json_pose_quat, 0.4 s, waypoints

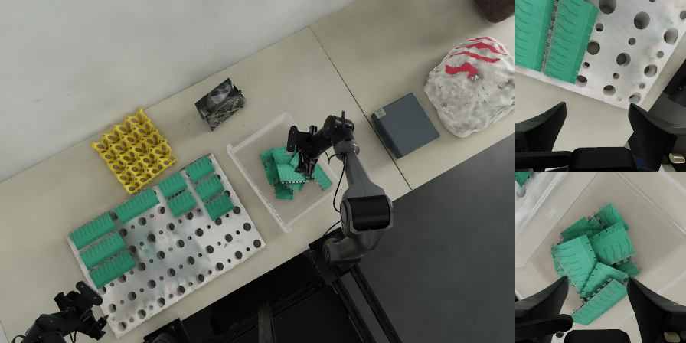R 303 -341 97, 0 36 -93, 75 -61 -24, 77. L 203 407 128, -1 0 -100, -93 -38 1, 82. Camera 194 -121 1111, 13 -8 -99, -48 -88 0
{"right": {"position": [0.303, -0.341, 0.097], "rotation": [0.169, -0.894, -0.407, -0.075], "gripper": 0.077}, "left": {"position": [0.203, 0.407, 0.128], "rotation": [0.004, 0.830, -0.558, -0.005], "gripper": 0.082}}

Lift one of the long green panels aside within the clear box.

{"right": {"position": [0.291, -0.298, 0.088], "rotation": [0.159, -0.816, -0.545, -0.108]}, "left": {"rotation": [0.004, 0.830, -0.558, -0.006]}}
